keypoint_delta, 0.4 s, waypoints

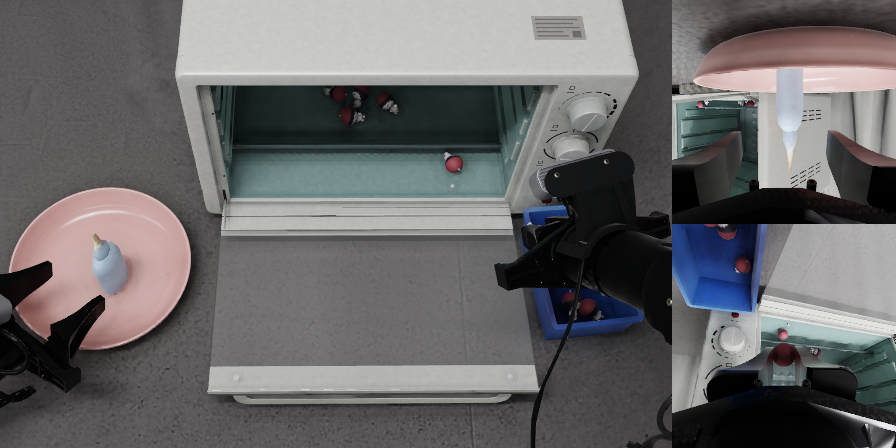R 208 731 395, -26 74 62, -94 -4 -35, 19. L -264 814 369, 56 31 77, -81 0 59, 65. Camera 894, 1 87 48, 100 -1 0

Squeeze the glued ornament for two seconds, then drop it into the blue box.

R548550526541502498549506516 L499508502485500506497501507
